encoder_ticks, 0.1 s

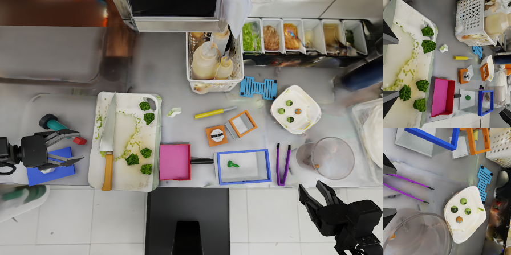R joints -61 -131 121 -152 -59 7 -18, 194 -363 140, 65 7 -76, 20 -98 8, 46. L joints -74 95 -113 -104 48 -21 -47, 314 319 151, 18 -82 -54, -98 -22 0, 61. Camera 293 -6 707, 14 -1 -99, 0 -100 1
1357,560,3420,324,1377,2126,1844,46,1210,3125,763,869,2590,1804,1508,61

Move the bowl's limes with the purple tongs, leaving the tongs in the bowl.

1343,571,3481,332,1401,2090,1815,46,1208,3110,766,854,2593,1821,1521,63
